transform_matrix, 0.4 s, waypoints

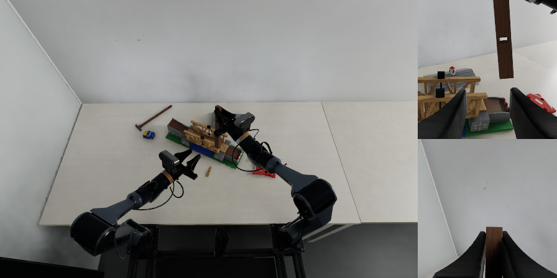R 394 -22 365, 76 61 22, 65 -71 -27, 14. L 276 83 233, 73 -67 -11, -65 -74 16, 40. Camera -170 17 1070, 53 0 -85, -1 -100 -1
right matrix: 0.004 0.648 0.761 0.394 -0.351 -0.712 0.608 -0.022 0.936 -0.270 0.225 0.365; gripper: 0.014
left matrix: 0.187 -0.653 0.734 0.276 0.041 -0.741 -0.670 0.083 0.981 0.156 -0.112 0.233; gripper: 0.040

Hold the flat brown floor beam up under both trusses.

right matrix: 0.264 0.400 0.878 0.428 -0.716 -0.528 0.456 -0.040 0.646 -0.749 0.147 0.323; gripper: 0.000
left matrix: 0.187 -0.653 0.734 0.276 0.042 -0.741 -0.670 0.083 0.982 0.156 -0.111 0.233; gripper: 0.041
